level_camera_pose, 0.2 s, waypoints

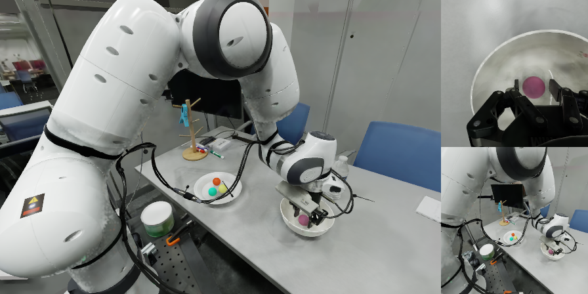R 267 594 480, -1 100 0, -50 0 86, 57. Camera 625, -3 49 87, 100 6 0
R567648370499600500450500586057

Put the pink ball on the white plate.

R567649370500600500449500586057
